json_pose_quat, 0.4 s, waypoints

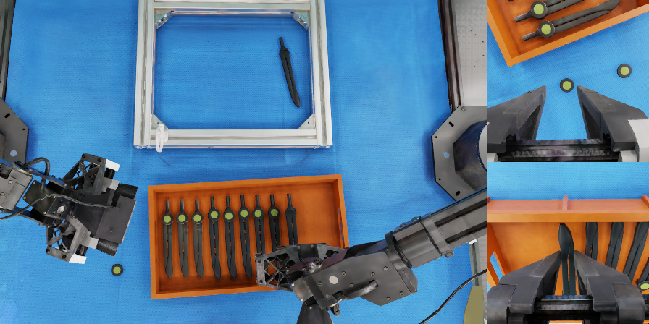R -180 -108 39, 11 -1 -99, -7 100 -2, 12. L -115 191 83, -10 -36 -93, -96 28 0, 31. Camera -162 16 787, 19 -4 -98, 1 -100 4
{"right": {"position": [-0.180, -0.108, 0.039], "rotation": [0.055, -0.038, 0.998, -0.007], "gripper": 0.012}, "left": {"position": [-0.115, 0.191, 0.083], "rotation": [0.149, 0.590, -0.785, 0.115], "gripper": 0.031}}

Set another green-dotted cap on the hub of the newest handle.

{"right": {"position": [-0.181, -0.107, 0.039], "gripper": 0.000}, "left": {"position": [-0.117, 0.200, 0.030], "rotation": [0.156, 0.565, -0.803, 0.111]}}
